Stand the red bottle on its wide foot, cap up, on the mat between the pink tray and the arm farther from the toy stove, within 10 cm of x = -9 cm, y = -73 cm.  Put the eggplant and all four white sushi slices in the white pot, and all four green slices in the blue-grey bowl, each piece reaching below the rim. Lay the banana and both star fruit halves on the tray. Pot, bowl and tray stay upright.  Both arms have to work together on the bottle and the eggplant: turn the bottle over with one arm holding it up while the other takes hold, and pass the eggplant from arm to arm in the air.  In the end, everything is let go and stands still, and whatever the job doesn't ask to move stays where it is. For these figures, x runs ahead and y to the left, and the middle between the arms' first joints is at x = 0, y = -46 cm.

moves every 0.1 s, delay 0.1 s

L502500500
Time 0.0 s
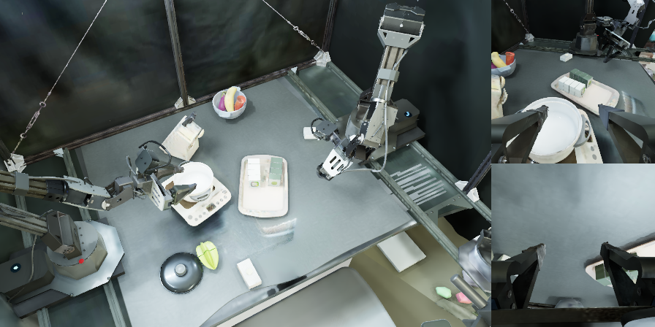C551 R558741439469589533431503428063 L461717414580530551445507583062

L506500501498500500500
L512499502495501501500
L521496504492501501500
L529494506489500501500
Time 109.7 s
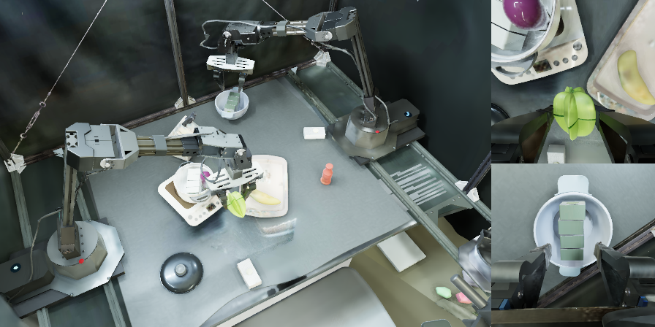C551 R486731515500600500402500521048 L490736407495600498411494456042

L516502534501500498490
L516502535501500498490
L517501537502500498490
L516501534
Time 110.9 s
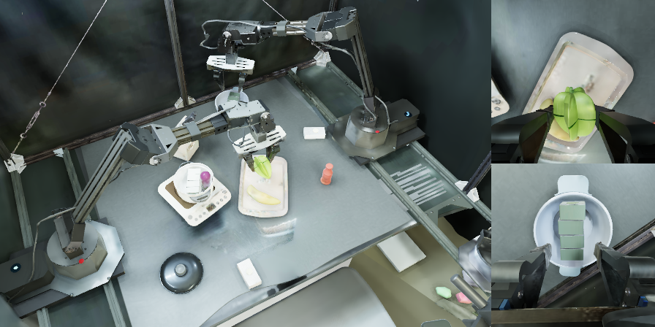C551 R486731515500600500402500521048 L509737440503600504411505455042

L506518516
L503516511
L501514508
L500513506
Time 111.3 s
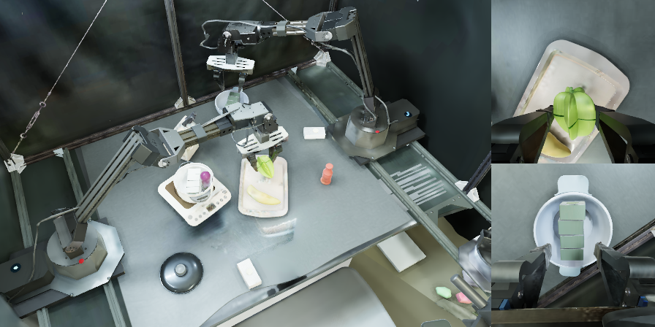C551 R486731515500600500402500521048 L511743444503600504411505455042

L500511506
L498511505
L497510504
L497510504
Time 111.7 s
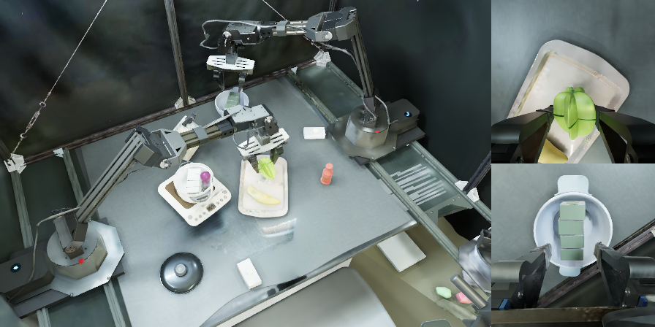C551 R486731515500600500402500521048 L513746445504600504411506455042

L496512504
L495512503
L495509503
L494507503
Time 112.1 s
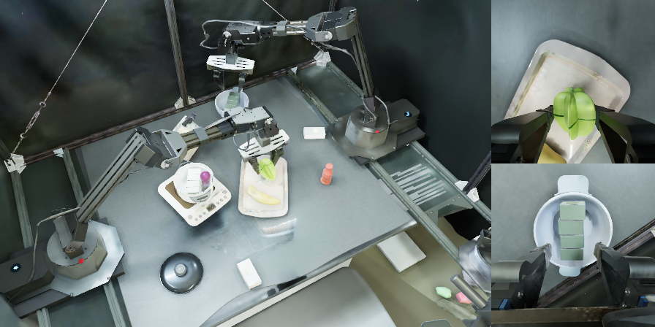C551 R486731515500600500402500521048 L513747445505600504411506455042

L495506503
L495506503
L495505503
L495505503
L496504503
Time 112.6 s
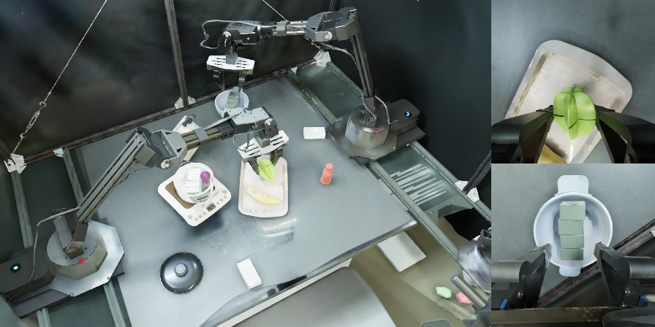C551 R486731515500600500402500521048 L513748445504600504411506455042

L497503502
L499501500
L500501500
hold
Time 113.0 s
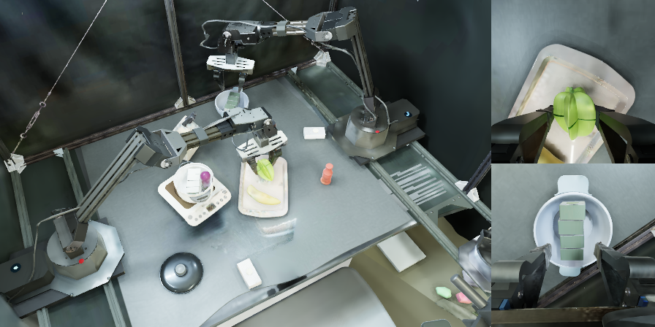C551 R486731515500600500402500521048 L512749446504600504411505455042

hold
L500500500500501499522
L500500500500500499522
L500500500500500500518
L501497500
L500497500
